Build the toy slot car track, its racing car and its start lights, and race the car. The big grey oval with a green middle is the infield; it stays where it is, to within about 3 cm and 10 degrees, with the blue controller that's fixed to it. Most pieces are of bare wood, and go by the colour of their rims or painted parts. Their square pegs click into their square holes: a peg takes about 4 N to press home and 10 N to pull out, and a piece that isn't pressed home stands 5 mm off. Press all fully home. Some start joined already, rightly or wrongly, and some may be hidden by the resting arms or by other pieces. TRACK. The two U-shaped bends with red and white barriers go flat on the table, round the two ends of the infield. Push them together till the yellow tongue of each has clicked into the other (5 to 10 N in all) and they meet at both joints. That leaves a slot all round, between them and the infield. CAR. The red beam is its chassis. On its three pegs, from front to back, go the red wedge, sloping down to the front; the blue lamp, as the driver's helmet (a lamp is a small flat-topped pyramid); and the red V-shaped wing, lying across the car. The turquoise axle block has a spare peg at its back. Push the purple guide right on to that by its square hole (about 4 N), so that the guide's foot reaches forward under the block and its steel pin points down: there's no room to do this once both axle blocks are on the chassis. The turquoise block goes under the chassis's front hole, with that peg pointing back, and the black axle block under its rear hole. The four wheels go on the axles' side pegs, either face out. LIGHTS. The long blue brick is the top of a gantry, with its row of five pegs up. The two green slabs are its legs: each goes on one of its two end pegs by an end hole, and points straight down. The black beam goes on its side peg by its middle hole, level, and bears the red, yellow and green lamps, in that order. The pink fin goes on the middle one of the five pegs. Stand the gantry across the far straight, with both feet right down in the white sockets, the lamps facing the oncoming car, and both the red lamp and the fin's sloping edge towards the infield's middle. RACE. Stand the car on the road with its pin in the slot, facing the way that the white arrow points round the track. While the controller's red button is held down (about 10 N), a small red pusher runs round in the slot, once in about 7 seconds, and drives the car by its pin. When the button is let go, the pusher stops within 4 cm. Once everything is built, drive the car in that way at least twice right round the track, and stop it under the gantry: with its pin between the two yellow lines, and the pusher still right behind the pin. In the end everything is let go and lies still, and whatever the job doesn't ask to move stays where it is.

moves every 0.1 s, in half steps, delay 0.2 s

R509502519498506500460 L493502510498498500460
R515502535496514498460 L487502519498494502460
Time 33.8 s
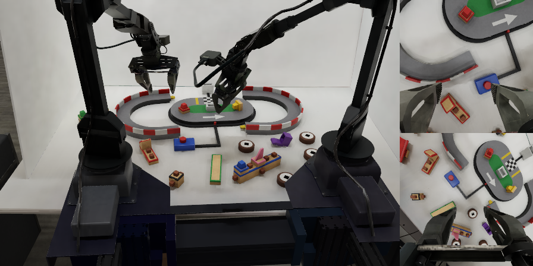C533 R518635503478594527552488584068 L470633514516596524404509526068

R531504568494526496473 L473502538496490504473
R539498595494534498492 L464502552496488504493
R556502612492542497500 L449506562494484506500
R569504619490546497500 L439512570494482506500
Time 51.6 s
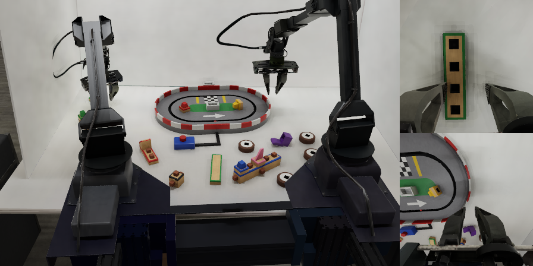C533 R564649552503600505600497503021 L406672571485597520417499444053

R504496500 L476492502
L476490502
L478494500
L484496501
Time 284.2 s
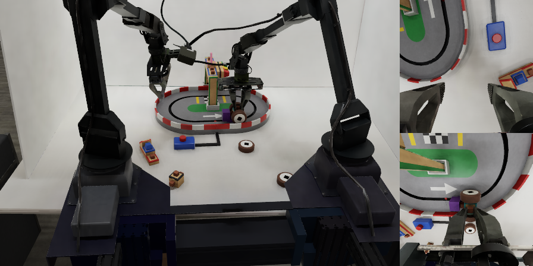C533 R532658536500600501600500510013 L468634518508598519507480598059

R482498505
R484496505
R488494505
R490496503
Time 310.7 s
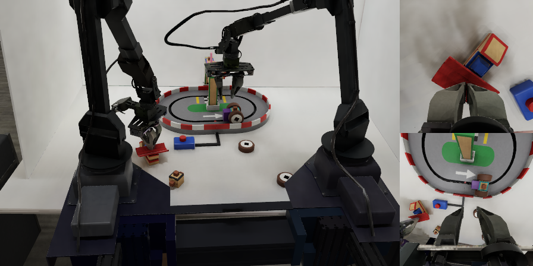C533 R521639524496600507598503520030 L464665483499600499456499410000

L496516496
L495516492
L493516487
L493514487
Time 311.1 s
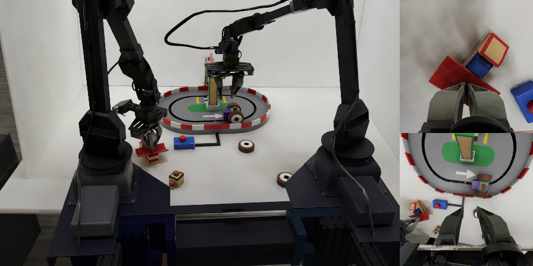C533 R521639524496600507598503520030 L464667484499600500456499410000

L493510487
L493508489
L495508490
L493506489
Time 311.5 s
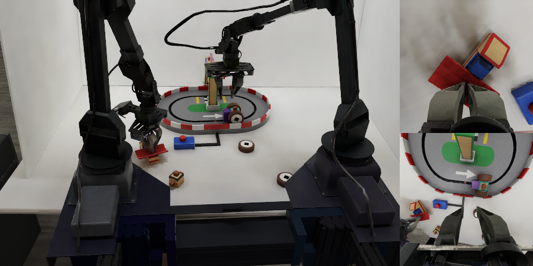C533 R521639524496600507598503520030 L464668484499600500456500410000

L493508489
L493506491
L495506490
L493508487
L495508490
L496486496
L500466500500500500500
L493454512494514500500
L488452525490530497500
L479464535480548493540
L475476542477560488540
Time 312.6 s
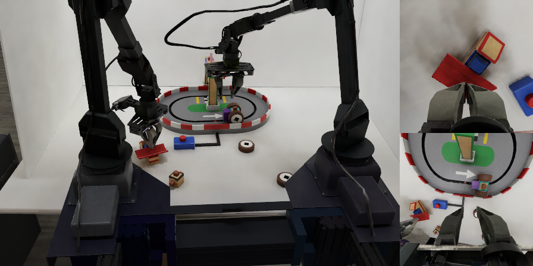C533 R521639524496600507598503520030 L464663484499600498450498413000

L475488542477558482540
L477494536479554480523
L484504529485542481510
L488512521487534481500
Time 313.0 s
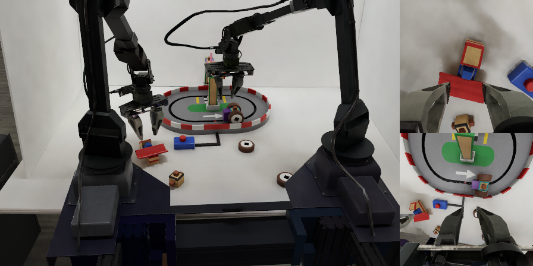C533 R521639524496600507598503520030 L460659490504599485421494439047

L493520510493518487500
L496524502496504494500
L500516500
L498508500
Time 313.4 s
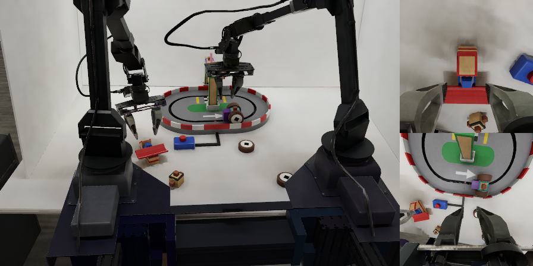C533 R521639524496600507598503520030 L458661492509597477410498456053

hold
L496502498
L496502498
hold
hold
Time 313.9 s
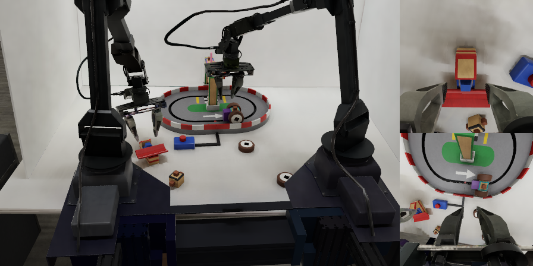C533 R521639524496600507598503520030 L459662492509597477410498455053

hold
hold
hold
hold
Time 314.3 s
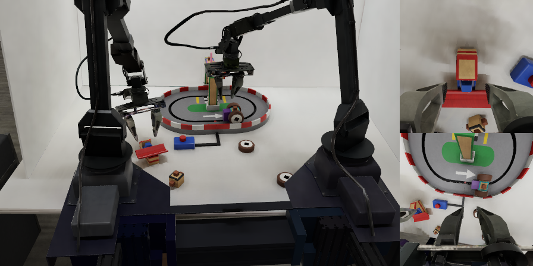C533 R521639524496600507598503520030 L458662493510597477411499455053

hold
L502518494
L507538488500502500500
L509550487
L509554485
L511544487
L509534491
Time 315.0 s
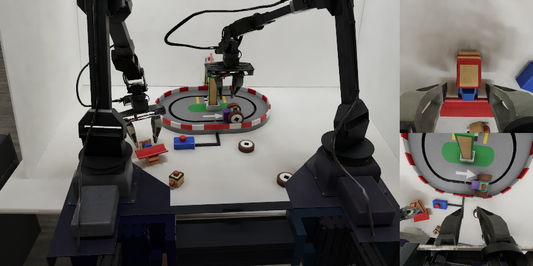C533 R521639524496600507598503520030 L458669491510597477411498455053

L506518494
L506508496
L504504496
L506502496
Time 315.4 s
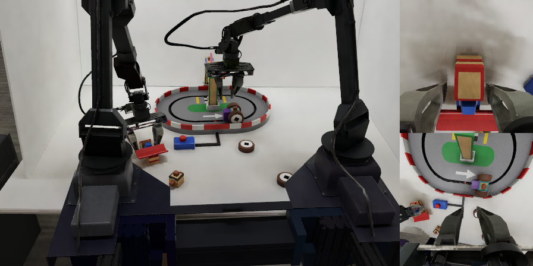C533 R521639524496600507598503520030 L459674490510597477411498455053

L504500496
L504500498
L504500498500502500460
L502498500500502500460
L502498498500502500461
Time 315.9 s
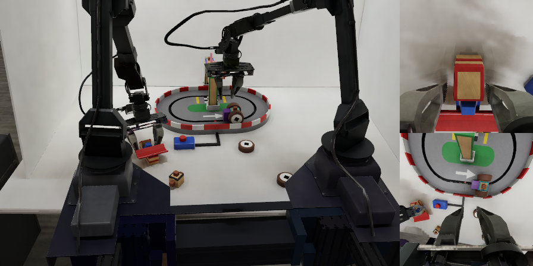C533 R521639524496600507598503520030 L459674489510597477410498455046

L500500500500500500470
L500500500500500500470
L500498500500500500470
hold
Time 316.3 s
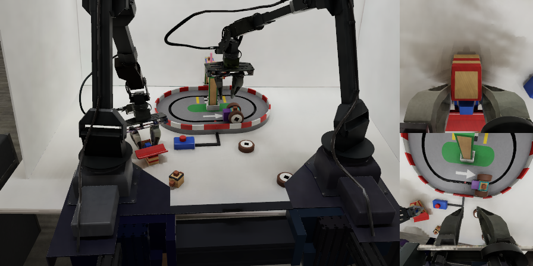C533 R521639524496600507598503520030 L459674489510597477410499456031

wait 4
L500482500
L500464502
L513446491502492500490
L524436480504482502490
L548434451504464502490
L561434428504452500490
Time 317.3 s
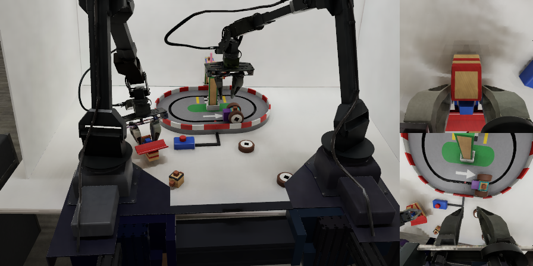C533 R521639524496600507598503520030 L461668488510597477411498454031

L563448412504446500490
L557460406504444498490
L541482411500450498490
L530496420500456498490
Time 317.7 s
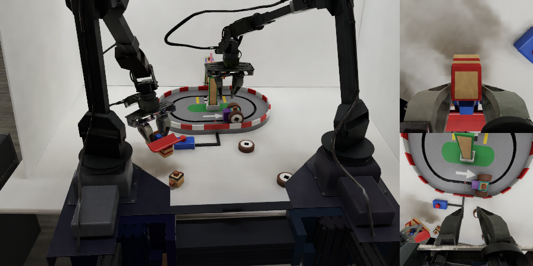C533 R521639524496600507598503520030 L471657475514597483428498430031

L516514445498470498490
L508528467498482498490
L501532486498488500490
L498532494498494502490
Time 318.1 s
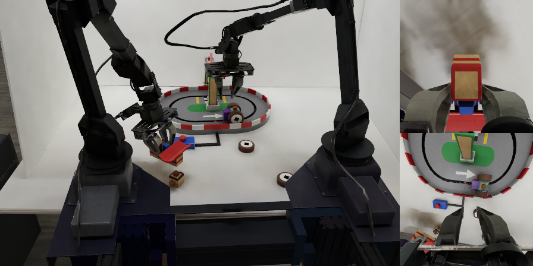C533 R521639524496600507598503520030 L477657463519597487446499416031

L500522498
L500512500
L500506498
L498506498
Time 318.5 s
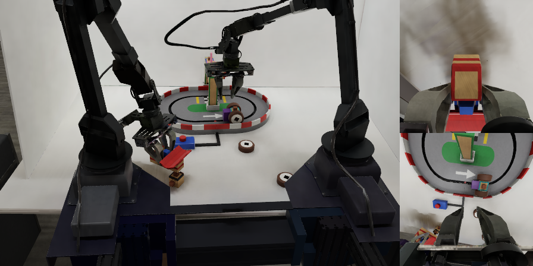C533 R521639524496600507598503520030 L477661462520597488449500414031

L498506498
L498506498
L498504498
hold
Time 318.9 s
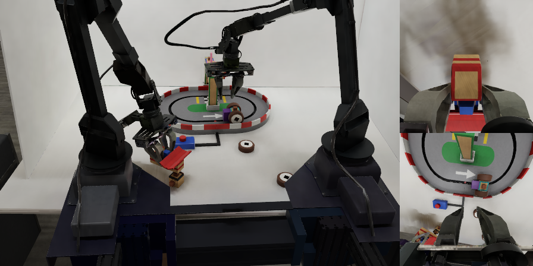C533 R521639524496600507598503520030 L477661462520597487449499414031

hold
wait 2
L500502504500498496490
L500508504498496494490
L498510504
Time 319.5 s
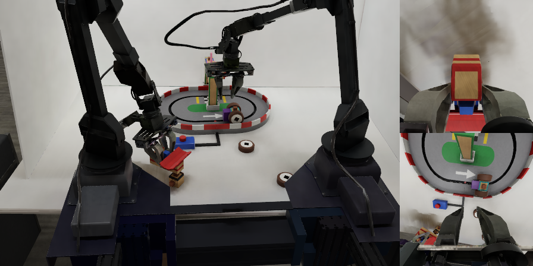C533 R521639524496600507598503520030 L477661461520597487448499414031

L498508500
L500506502
L498506500
L498504500
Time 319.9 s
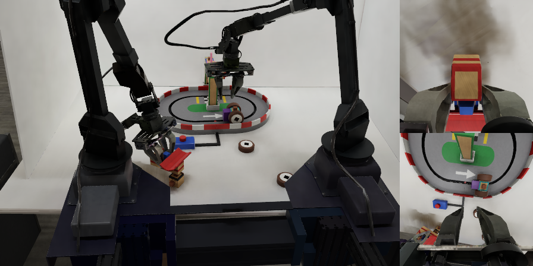C533 R521639524496600507598503520030 L477663462522597486450499414031

hold
hold
hold
hold
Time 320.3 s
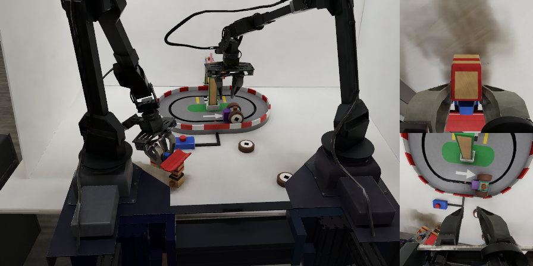C533 R521639524496600507598503520030 L477663462522597486450499413031

hold
L498500498
L500502498
L500504500
L500506500
L500506500
L500504500
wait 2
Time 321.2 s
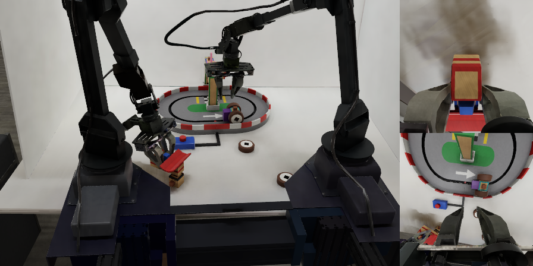C533 R521639524496600507598503520030 L477664462522597487450500413031

L500506500
L500508498
L500506500
L500500500
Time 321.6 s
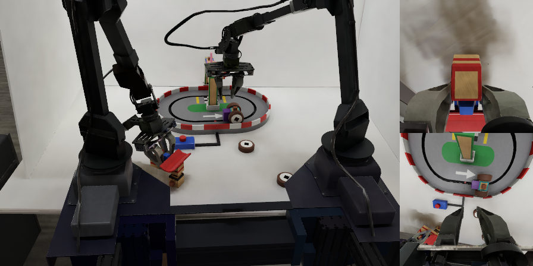C533 R521639524496600507598503520030 L477664462523596487450500413031

L500500500
hold
hold
hold
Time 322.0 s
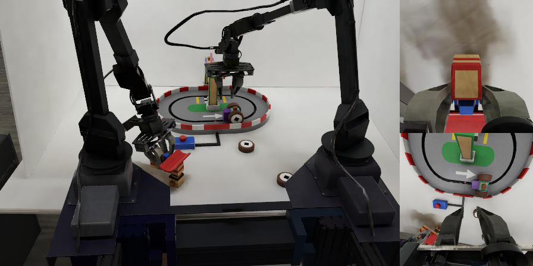C533 R521639524496600507598503520030 L477664462523596487450500413031

hold
L500500500
hold
L496500498
L494500496
L498500494
L500498494
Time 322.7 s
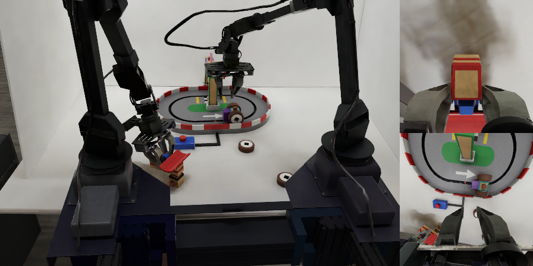C533 R521639524496600507598503520030 L476664462522597486450499413031

L502498496
hold
L500498504
L495498512
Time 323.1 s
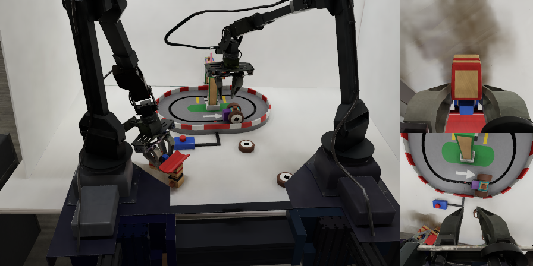C533 R521639524496600507598503520030 L476665461522597486450499413031

L495498510
L497498508
L502500506
L504502502
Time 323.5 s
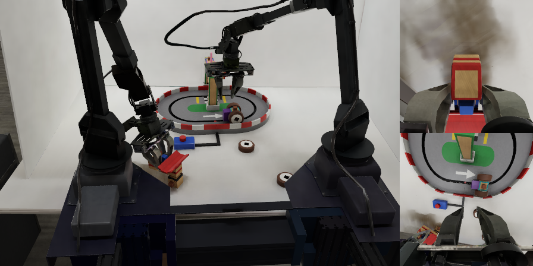C533 R521639524496600507598503520030 L476665461522597486451498413031

L504502500
hold
hold
hold
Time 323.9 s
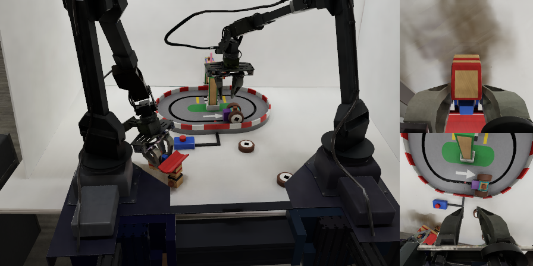C533 R521639524496600507598503520030 L476665461522597487451499413031

L502502498500502502490
L502504498502502506490
L502506498
L500506500
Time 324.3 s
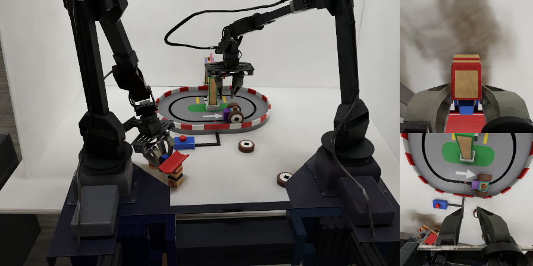C533 R521639524496600507598503520030 L476665461521597487450499413031

L500506502
L500508502
L498508502
L496508502
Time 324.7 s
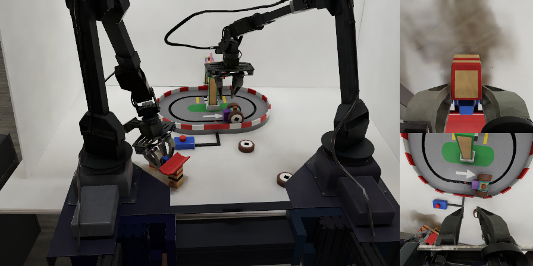C533 R521639524496600507598503520030 L476666461520597487450498413031

L496506500
L496504500
L496504500
L496504500
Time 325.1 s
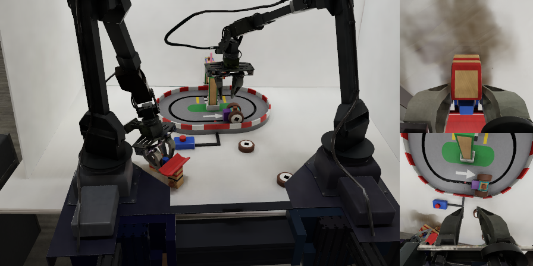C533 R521639524496600507598503520030 L476667461520597487449499414031

L496504502
L496504502
L496504502
L496504502
L496504500
L496504500
L496502500
L496504502
R505512492498512500537 L500490500
R507524482498524500537 L502478498500502500490
R521548463494546500524 L506462500
R532562450492560499506 L510454507500506498490
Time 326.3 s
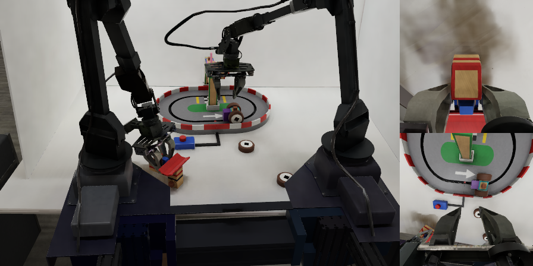C533 R521641523496600506599503513061 L476666461520597487450498414031

R541570437494572498500 L527450536506516494490
R548576425492578497500 L544450557510526495490
R548570425494572498500 L549450570512530497490
R547564427494566498500 L547452570514530499490
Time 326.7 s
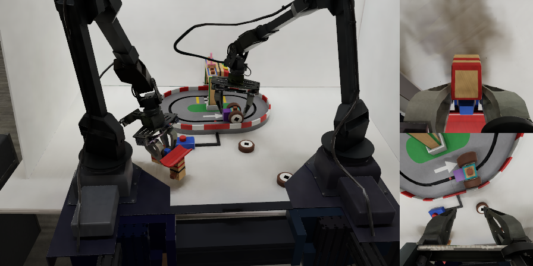C533 R528653513499600502595501468066 L480658464521597487443501418031

R541558439496550498500 L538458561512524501490
R534552452496536498500 L530462552512520503490
R520544469498518498500 L521468540510514505490
R513542481498506496500 L516474533508510503490
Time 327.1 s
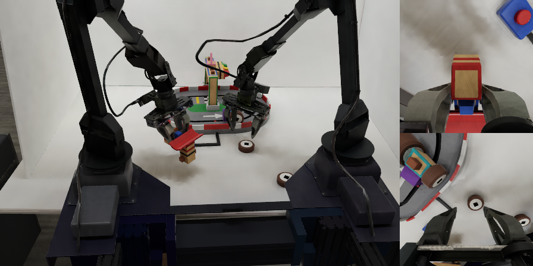C533 R534662504500600500579500439066 L486652473519598490431506428031

R509532487 L509484519506506502490
R509522489 L505490514
R509516487 L505492510
R507512488 L505492508
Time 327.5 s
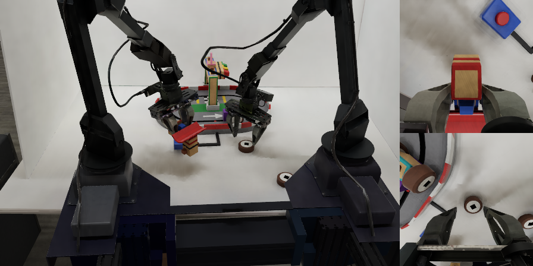C533 R535667502500600501576501435066 L487649477516598492427506432031

R509512489 L505494508
R507512488 L503494510
R507510490 L504494506
R505506492 L502496504
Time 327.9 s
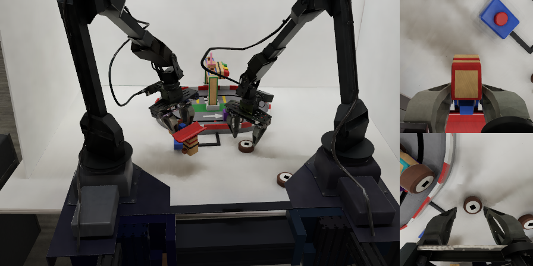C533 R535667502501600501576500435066 L488648477516598492427507432031

R502502498 L502496502
hold
hold
hold
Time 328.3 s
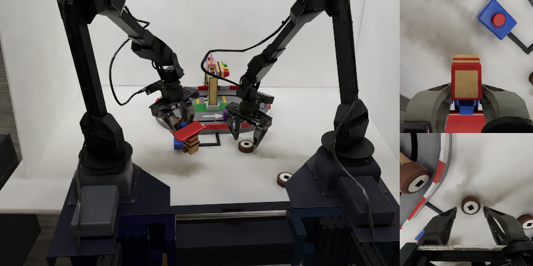C533 R536668501502600500576498435066 L488648478516598493427507432031

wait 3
R500514500
R504528500
R502532500
R502530500
R502518498
R502508500
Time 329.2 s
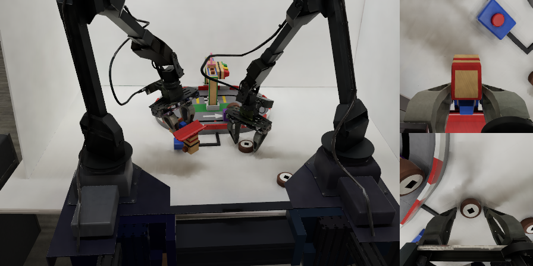C533 R536673501502600500576498436066 L488648478516598493427507432031

hold
hold
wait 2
R502500500498500500460
R502500502498502500460
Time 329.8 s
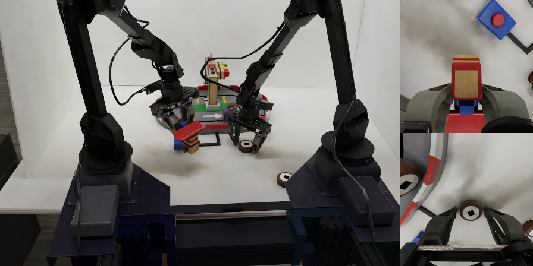C533 R536674501502600500576498436066 L488648478516598493427507432031

R500500500498500500460
R500500500500500500460
R500500502500500500460
R500500502500500500460
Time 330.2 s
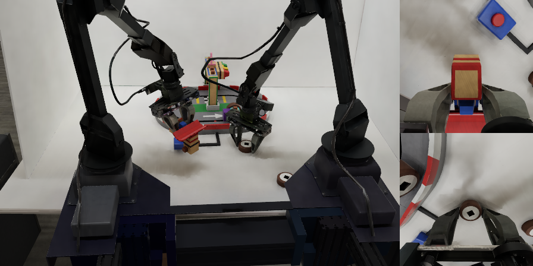C533 R536674500502600499576498435051 L488648478516598493427507432031

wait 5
R500480500 L508496507502496496490
R500462500 L515494511505490492490
R495444512488512499490 L526486524509482487490
R492438523476524496490 L536480533513476481490
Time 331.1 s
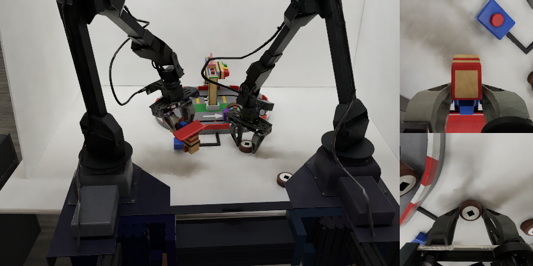C533 R537673500503600498576497435051 L489647479517598494428508432031

R477436534454538499490 L543470543516468475490
R463436537440544502490 L549464550518464473490
R447428536427542511490 L542462551516466475490
R435418537422536520490 L539462549514470477490
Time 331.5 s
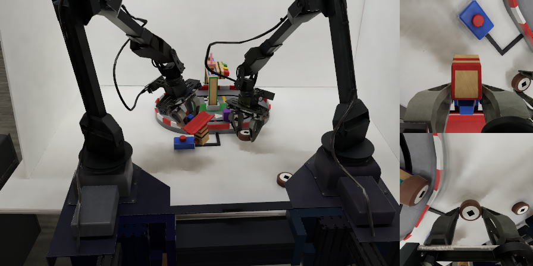C533 R534662504502596473561477424051 L496643486531595507444524421031

R433398539423524532490 L531464542510476479490
R437382545425518541490 L527466540509480483490
R453376545435508545490 L519472538507488488490
R469378544442500548490 L513480535504492494490
